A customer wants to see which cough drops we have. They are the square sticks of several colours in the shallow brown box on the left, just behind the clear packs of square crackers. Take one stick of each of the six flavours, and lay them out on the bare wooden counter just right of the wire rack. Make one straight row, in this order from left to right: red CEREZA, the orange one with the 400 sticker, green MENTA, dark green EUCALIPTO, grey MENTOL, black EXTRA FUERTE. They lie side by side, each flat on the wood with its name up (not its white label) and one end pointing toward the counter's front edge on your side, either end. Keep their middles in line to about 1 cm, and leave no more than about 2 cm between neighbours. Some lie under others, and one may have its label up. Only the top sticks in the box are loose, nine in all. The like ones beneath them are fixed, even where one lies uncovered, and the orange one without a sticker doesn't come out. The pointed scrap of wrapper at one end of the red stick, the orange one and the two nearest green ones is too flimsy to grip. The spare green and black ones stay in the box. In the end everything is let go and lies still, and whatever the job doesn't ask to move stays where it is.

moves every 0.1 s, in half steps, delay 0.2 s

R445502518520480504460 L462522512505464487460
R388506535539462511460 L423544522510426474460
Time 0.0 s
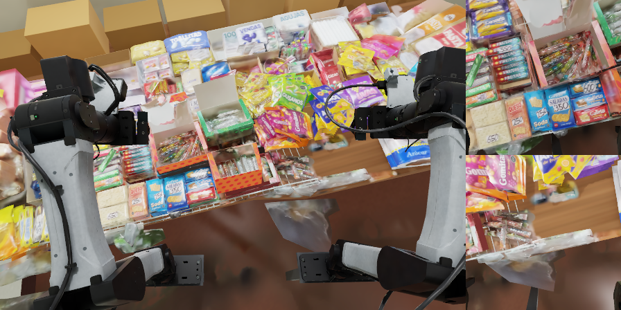C563 R579629335500590544600499501098 L435626332497587549600502503098

R339498534552446516460 L394558524513396460460
R322486526557442521477 L388558516514382454470
R313470520561436522489 L387564512515376450482
R307466512563430520500 L386572507514372446500
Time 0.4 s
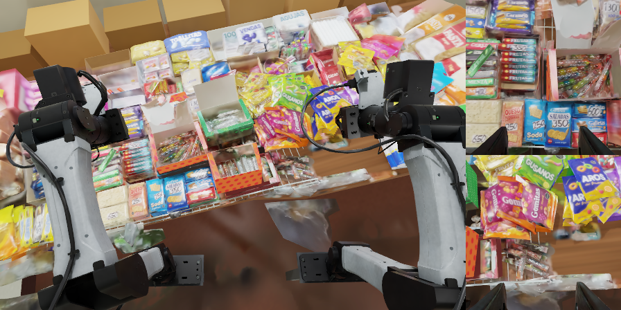C563 R557629345483572567596498527037 L421635336488586550589487543033

R308488486552428516500 L390584498508378446500
R314512461539428509500 L393586491503384449500
R333558440518432500500 L398586490500392455500
R349586434506436493500 L397586492501396459500
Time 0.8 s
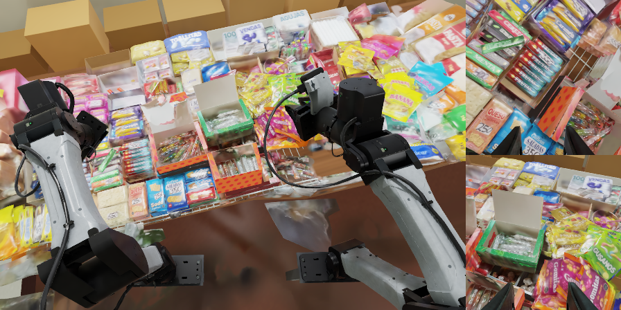C563 R524625347448543574579492560036 L403648337482589543543468585030

R374640433484446482500 L406588489496410464500
R392676431467454472500 L414590483491424467500
R435628451474470480500 L431592480483448474500
R471558473490484492500 L443588481480466479500
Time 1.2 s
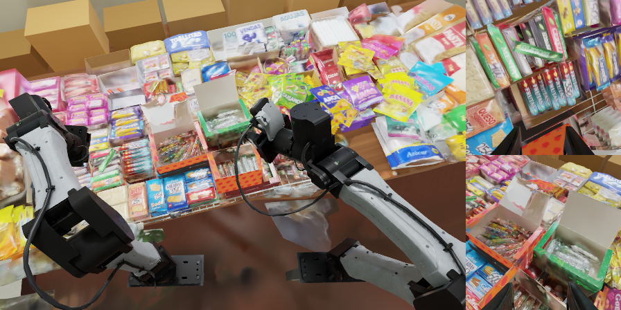C563 R501645336432552552557493582036 L390666335485595528493471595030

R490504490502492500500 L446582494481478484500
R492494492504494501500 L444582504483484486500
R492494490504494501500 L454586504483488486500
R493494492504494501500 L467592501481492484500
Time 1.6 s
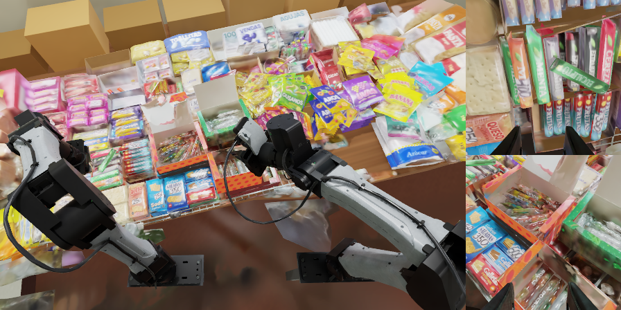C563 R498653334432558546553495585036 L384684333497599513477487596030

R495496495 L475554501490494492500
R497496495 L477518503496494499500
R499498496 L476488507503496507500
R501498496 L476484507505496507500
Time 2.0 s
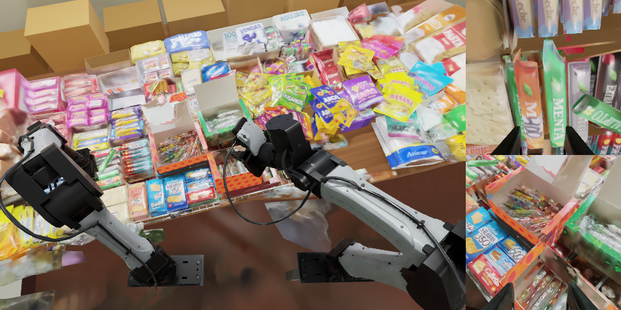C563 R497653333431557545551494586036 L383698332506600503475498597030

L476484507503494507500
R500496498 L476484505503496507500
R500496500 L479486503503496507500
L488494499
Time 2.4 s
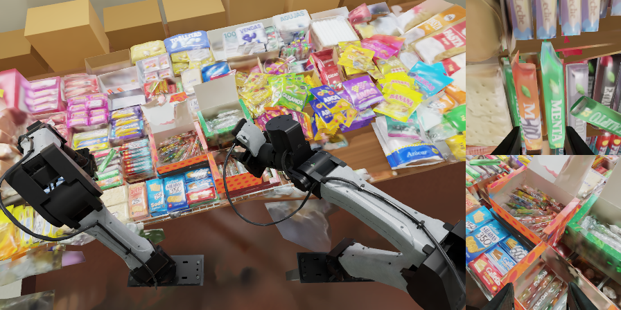C563 R497653333431557545551494586036 L381696333504600505474496596030

L494498501
L496498501
L498498502
hold
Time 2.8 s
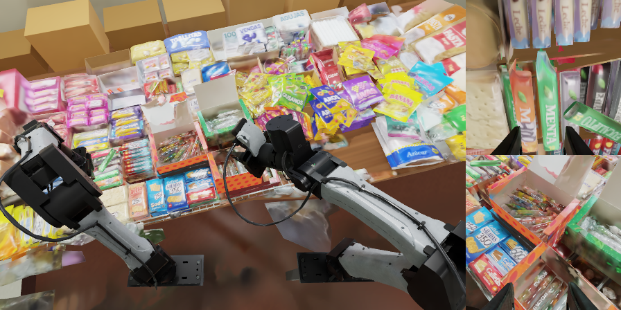C563 R497653333431557545551494586036 L380696332503600505473496596030

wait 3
L513506497488498499494
L525512491473496500494
L528522492473496502500
L531532497477498503500
L525526497485498501500
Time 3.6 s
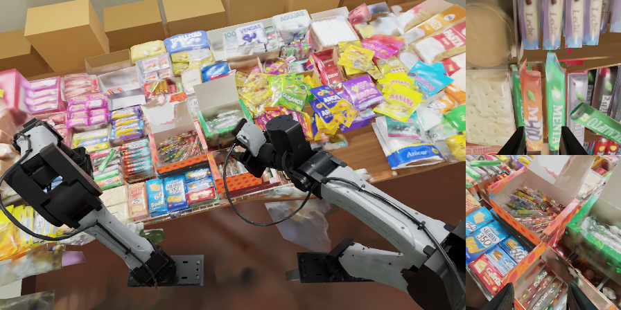C563 R497653333431557545551494586036 L381696331502600497470504595024

L520520494490498500500
L518520492493500496500
L518520494493502496500
L520520494493504494500
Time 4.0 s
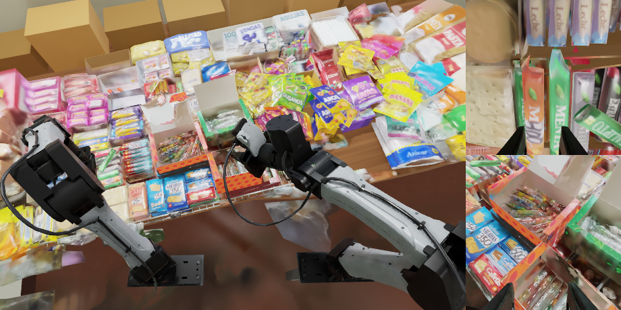C563 R497653333431557545551494586036 L382697331500600494468506595024

L520520494493504494500
L518518494495504495500
L516514493495502497500
L510508494
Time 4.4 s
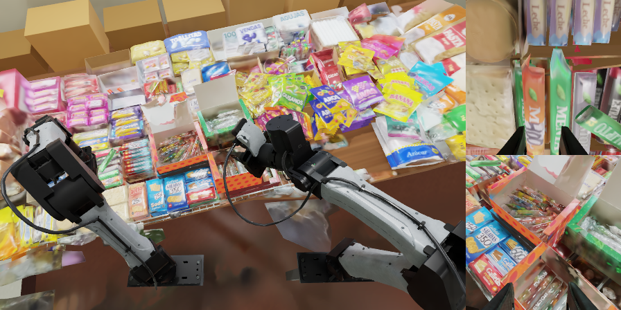C563 R497653333431557545551494586036 L383698331501600492469508595024

L504504499
hold
hold
hold
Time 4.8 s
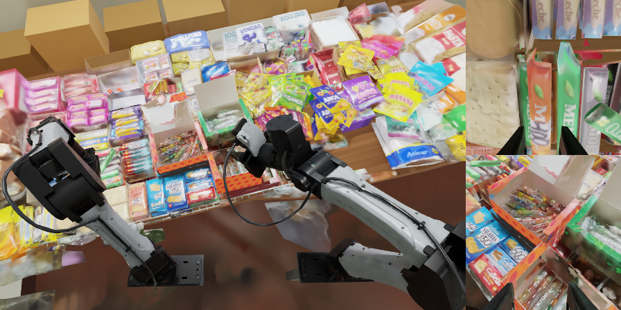C563 R497653333431557545551494586036 L384699331502600490470510595024

hold
L507512497497502497500
L511526494495504495500
L512530492493504492500
L508528493493502492500
L502520498
L502512500
L494508501
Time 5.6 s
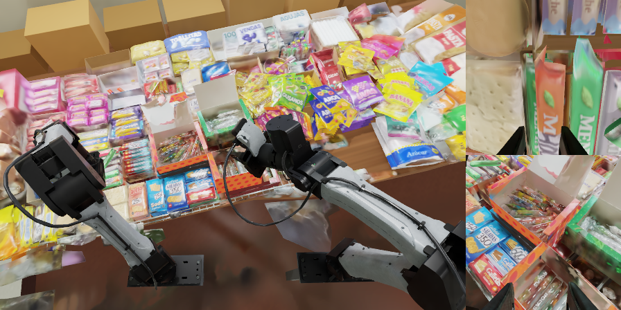C563 R497653333431557545551494586036 L386705329506599485471516594024

L486512497
L481514494
L479518493
L474522488
L471524483
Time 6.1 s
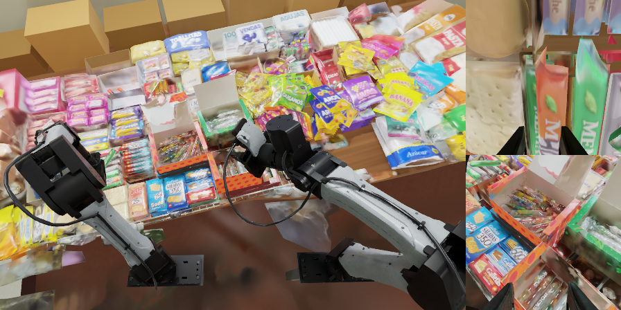C563 R497653333431557545551494586036 L386705329506599486471516595024

L471522481
L474522480
L474522480
L474520480494498501500
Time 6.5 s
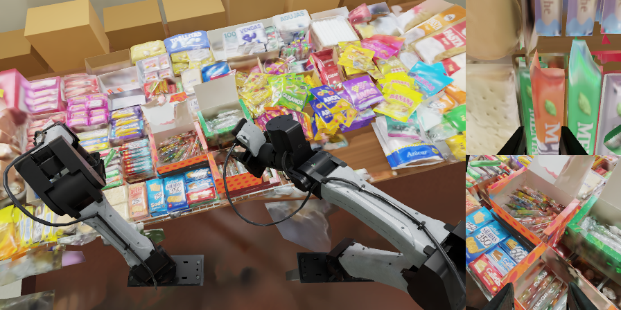C563 R497653333431557545551494586036 L386705330507599488473514595024

L474520480494498501500
L474520480494498501500
L474520480
L474520480
L474520480
L474520480
L474520480
L474520480
L474520480
L474520480
L474520480
L483492494501500504500
L492462508508500508500
L484434515515500514500
L477406521522500521500
L478412518522500519500
L481434512517500514500
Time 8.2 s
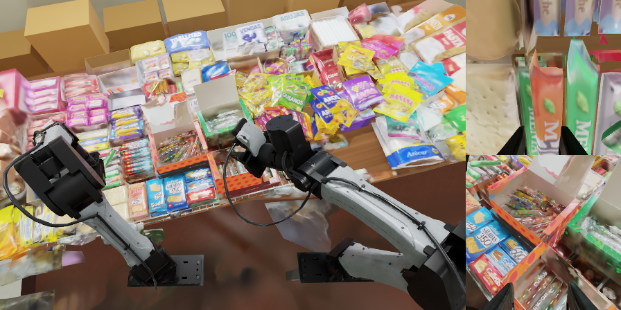C563 R497653333431557545551494586036 L385702330505599490472511596024

L489462506510500508500
L493476505507500506500
L493476503507500506500
L492482500503500503500
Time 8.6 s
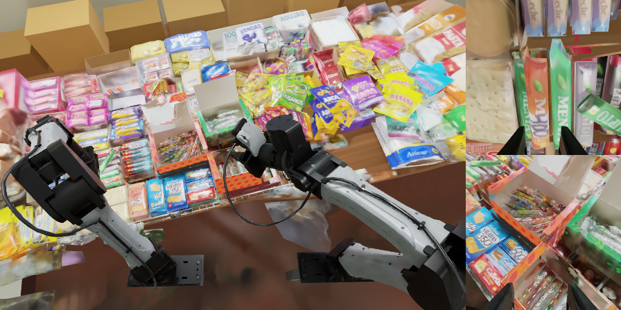C563 R497653333431557545551494586036 L384697332501600494472506596024

L494492501
L491496502507500504500
L490498498509500504500
L489498495513500505500
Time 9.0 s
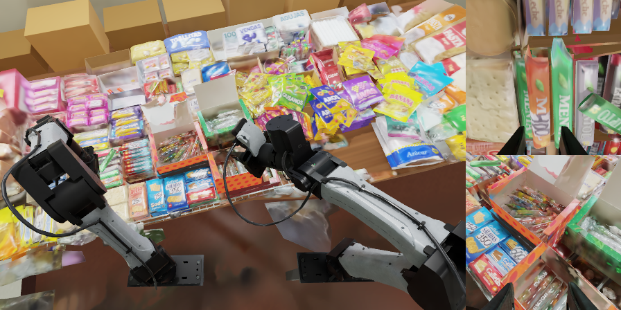C563 R497653333431557545551494586036 L384697331500600495472505596024

L485494495515500505500
L485492495517500506500
L486492497518502504500
L488494497518502504500
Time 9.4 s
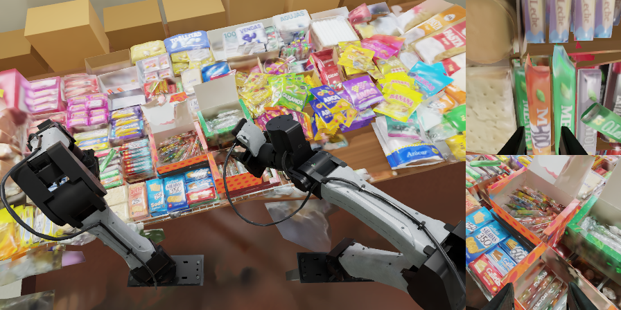C563 R497653333431557545551494586036 L382699330497600499471500596024

L488494497518502504500
L488494497518502502500
L488494497518504502500
L490492500514504501500
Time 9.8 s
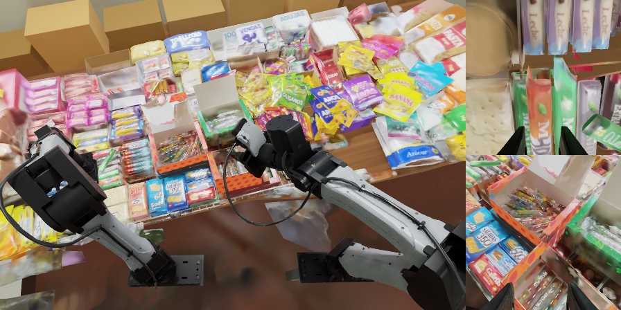C563 R497653333431557545551494586036 L381701329494600505471493595024

L495488503510504500500
L494486507508504500500
L494486507508502502500
L492486507508502502500
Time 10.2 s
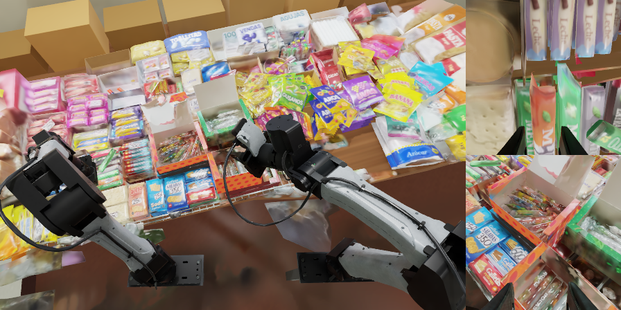C563 R497653333431557545551494586036 L381701328494600508471491595024

L492486507508502502500
L495488505508502502500
L495492503
hold
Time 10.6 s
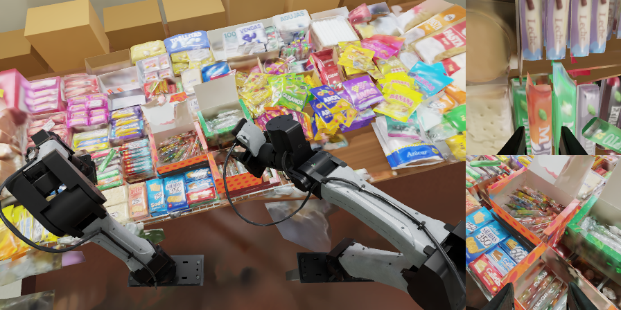C563 R497653333431557545551494586036 L380700329493599510472488595024

hold
hold
hold
hold
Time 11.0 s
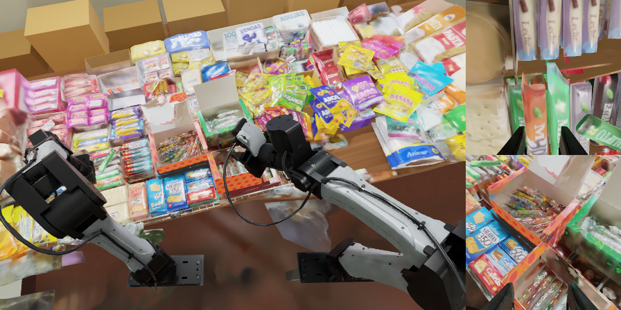C563 R497653333431557545551494586036 L380699329493599512472487595024

L510494502492540498509
L519488506485580495509
L519480515481612494500
L512476531485630495500
L514488530485638493500
L518494529483642492500
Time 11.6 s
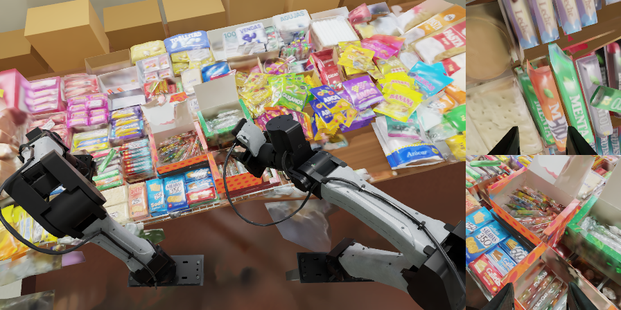C563 R497653333431557545551494586036 L382695328501600505513495599032

L505496540489632495500
L495496550492620500500
L485500560495610505500
L480504563494604507500
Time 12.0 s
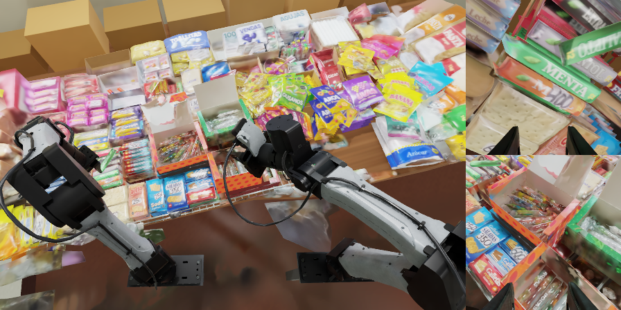C563 R497653333431557545551494586036 L384692333507600498570497572032

L481508567496602509500
L484510570497600512500
L493512568495602513500
L497514567495602513500
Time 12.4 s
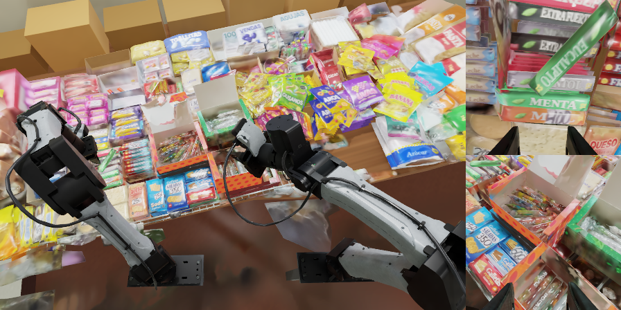C563 R497653333431557545551494586036 L381691343500600498595500530032

L504520564493590511500
L508524563494576509500
L516530559494554507500
L522532556495538505500
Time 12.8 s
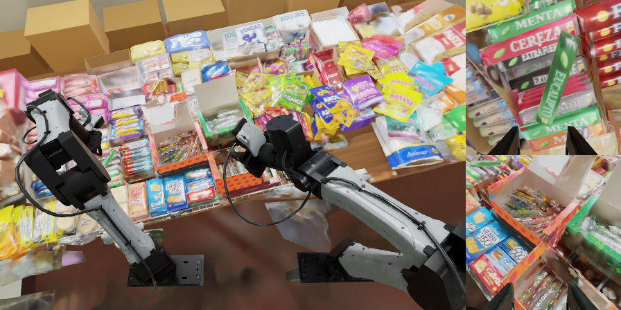C563 R497653333431557545551494586036 L382691351495600499599505485032

L515528542495522503500
L508522528497512503500
L502518519498506502500
L501516515
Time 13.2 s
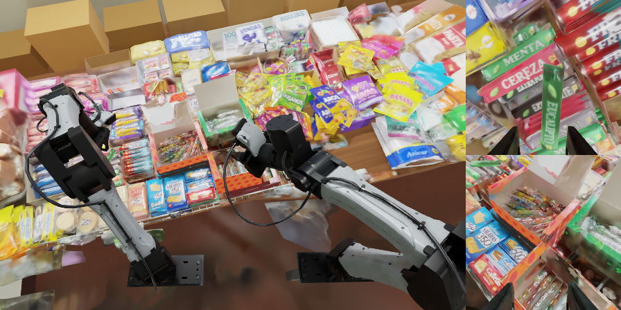C563 R497653333431557545551494586036 L384693357494600500596506471032

L501516515
L501516515
L504516511
L505510505
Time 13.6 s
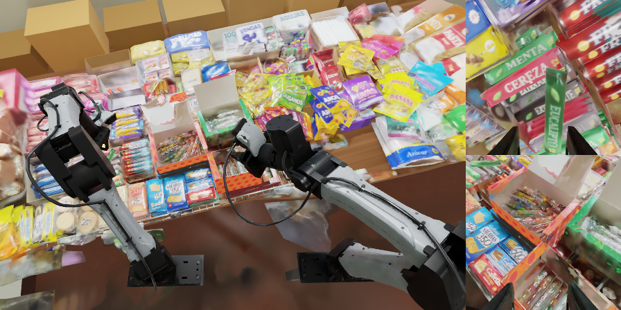C563 R497653333431557545551494586036 L384694358493600500595506471032

L503504503
hold
hold
hold
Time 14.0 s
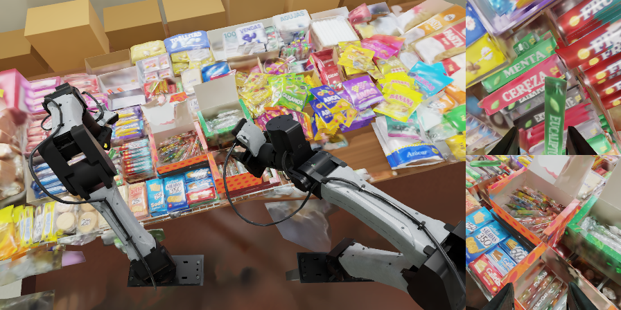C563 R497653333431557545551494586036 L384695359493600499595506469032

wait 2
R500498498 L503526495492500490500
R502496498 L505552489484502478500
R500510500496500499500 L507570485482502478500
R498524502493500496500 L511574486486500480500
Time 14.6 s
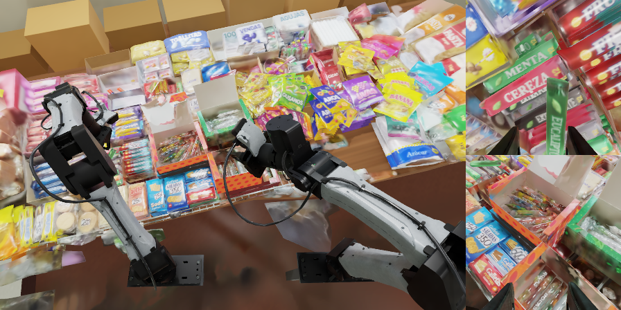C563 R497653333431557545551494586036 L384698358496600495595502469032

R497532503491500494500 L507544487492498488500
R497538503490500492500 L504518493500498492500
R497532503491500494500 L500502498503498495500
R500522502493500496500 L501502496501498494500
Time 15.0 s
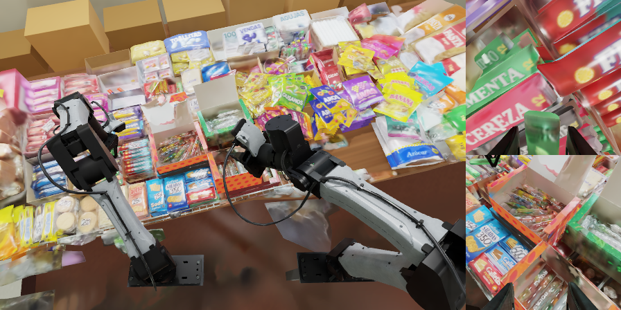C563 R497655333432558544550495586036 L386708357502599487594494468032

R500516500495500497500 L501500496501498494500
R500514500 L498500498503498495500
R500514500 L498500498503496495500
R500514500 L500500498503496495500
R500512500 L500500498503496495500
R500508502
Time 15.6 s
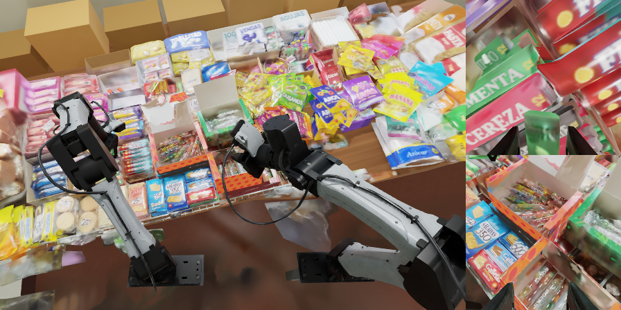C563 R497657333432560543550496586036 L386708357503599487594493468032

L500500498500498498468
L500500498500500498468
L498486502503500503484
L495472505505500505484
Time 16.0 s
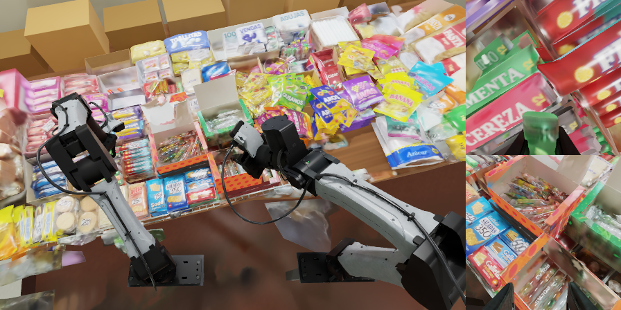C563 R497658333433561542550496586036 L386708357505599489595492469018

L490446508510500508484
L487420513516500512490
L484396517521500517490
L484380519524500520490
L503390495517456516490
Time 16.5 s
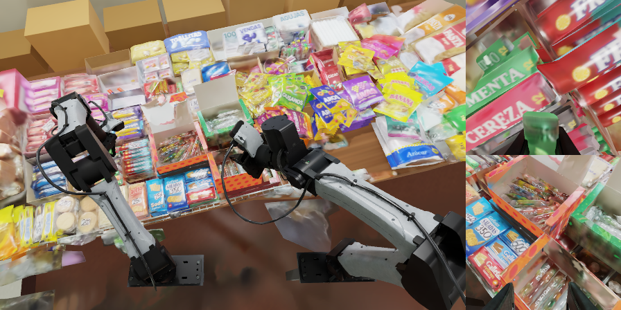C563 R497658333433561542550496586036 L386704358503600492595494468018

L523412468507412508490
L544434448500374502490
L554446442496354499490
L559446447496348499490
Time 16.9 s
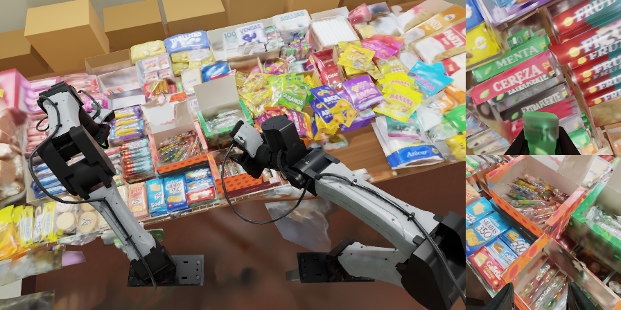C563 R497658333433561542550496586036 L387691355500600497600500497018

L561444458498348500490
L558446470502368502490
L559450476501390504490
L587448470501412504490
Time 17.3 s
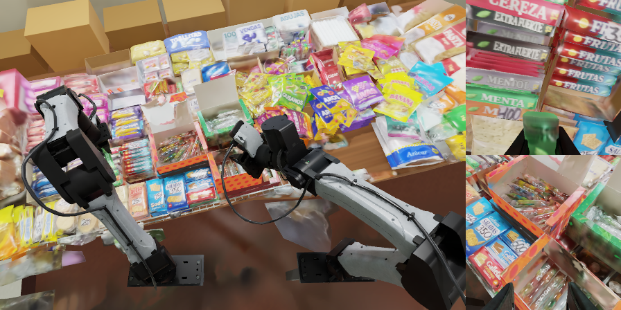C563 R497658333433561542550496586036 L394686347505600494577500564018

L613446460499426506490
L648446463498440508490
L666448471498450508490
L675458475498458508490
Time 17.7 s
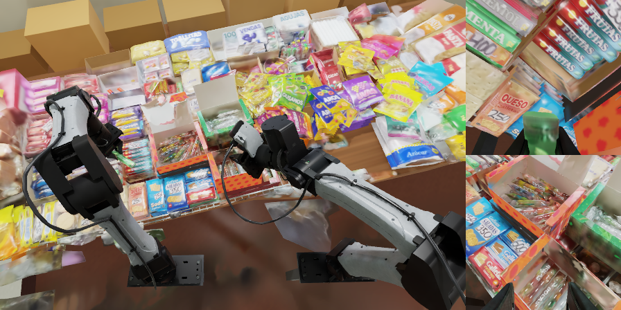C563 R497658333433561542550496586036 L411680341506600493549503587018

L676466474496460509490
L670470472495462511490
L666470471495464511490
L661472476499480512490
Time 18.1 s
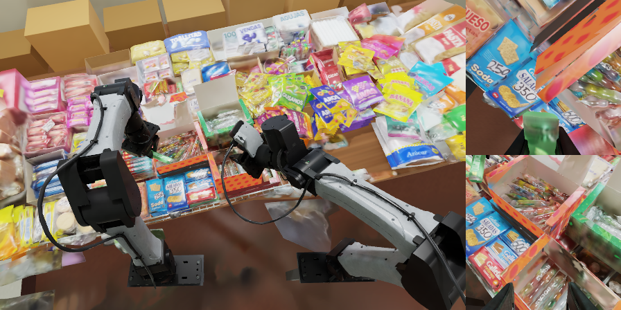C563 R497658333433561542550496586036 L442675340504600492539506592018

L659470486506492511490
L666464508515514505490
L674464526520528502490
L615482519514520503490
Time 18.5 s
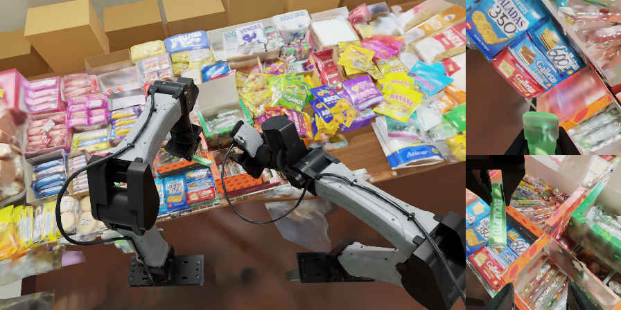C563 R497658333433561542550496586036 L471671338502600492541507591018

L550494507507508506490
L503494505505496505490
L496492507505496505490
L494492507505496505490
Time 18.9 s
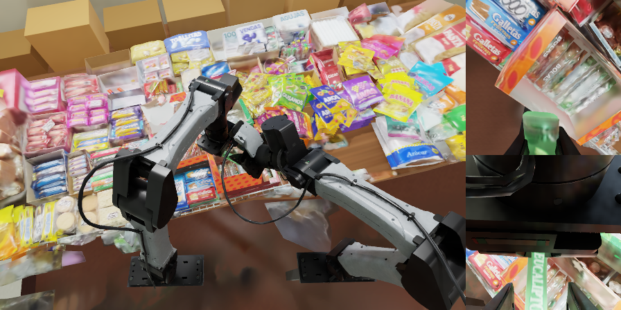C563 R497658333433561542550496586036 L486669339502600495551503586018

L494492507505496505490
L495496505505498505490
L495496503503498505490
L496498501
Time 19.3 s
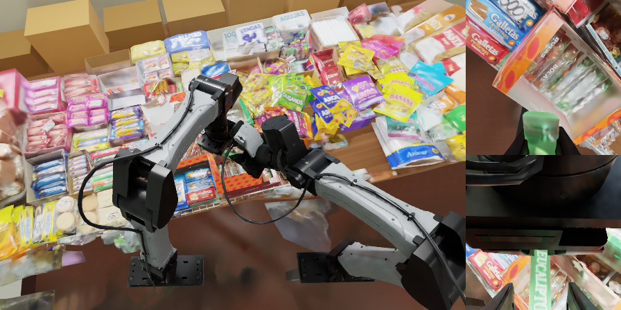C563 R497658333433561542550496586036 L486669340502600497550502587018

hold
hold
hold
hold
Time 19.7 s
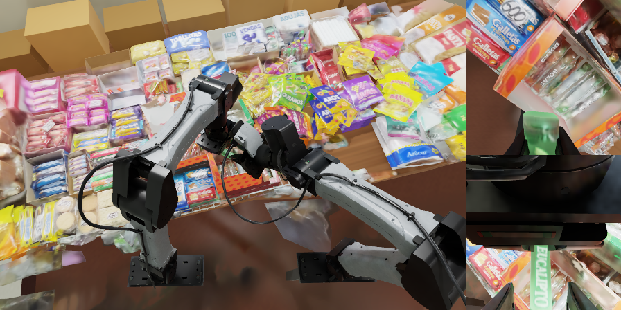C563 R497658333433561542550496586036 L486669340500600497549502587018

R498530502493500494500
R495560505486502489500
R495566505484502488500
R497552503488502489500
R500524502495502495500
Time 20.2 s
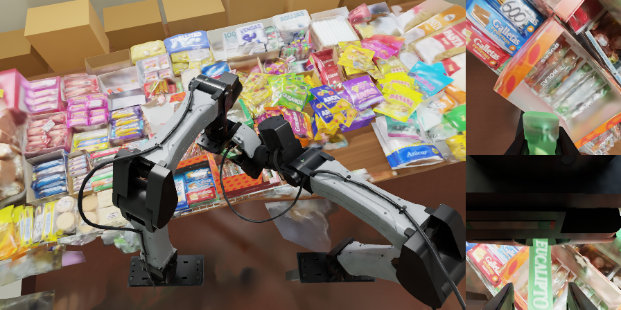C563 R496665334436567538550500586036 L485669340500600497549502587018

R500510502
hold
hold
R502502500
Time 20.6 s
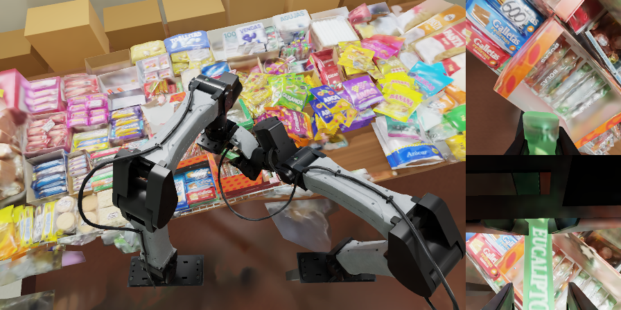C563 R496668334437569536551501586036 L485669340500600497549502587018

R500500500
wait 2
R500498500
hold
R500498500502500500464
R500498500500500500464
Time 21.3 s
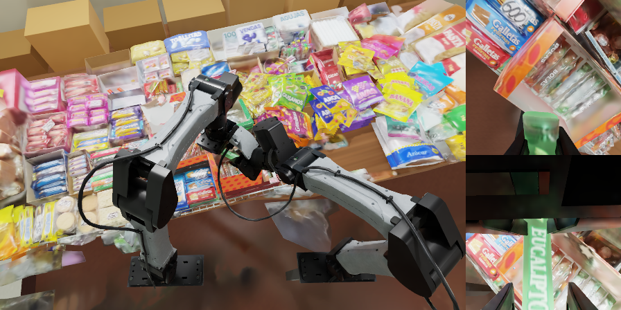C563 R496668334438569537551500586036 L485669340500600497549502587018

R500498500500500500483
R500498500500498500483
R500498500502498500483 L500498498500500500524
L500498498500500500524
R536500485504498499490 L473474512504498501518
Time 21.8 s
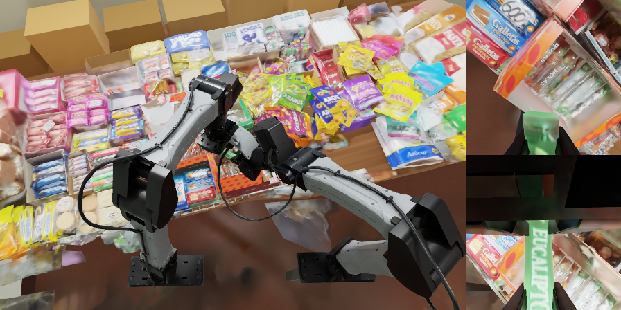C563 R496668334437569537551501586018 L486669340500600497549502587022

R572500471506494499490 L443450528508496500500
R619500479515498499490 L384462536516486502500
R645500501523504499490 L335488533518478504500
R650496525535506500490 L304510514514474509500
